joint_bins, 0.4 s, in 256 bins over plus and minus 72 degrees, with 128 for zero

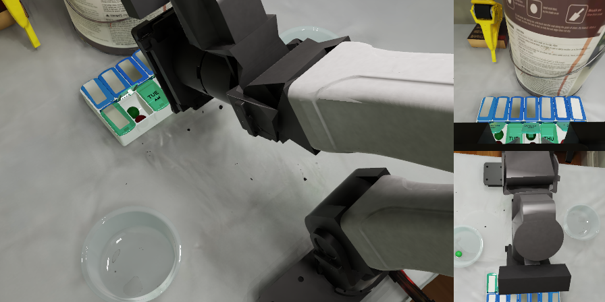R joints 3 59 17 8 2 2, 285 9 62, 83 0 -56, 0 -100 0, 28. Camera -21 186 558, 34 -29 -89, -64 -76 0

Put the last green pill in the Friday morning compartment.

88 114 142 89 126 129 96
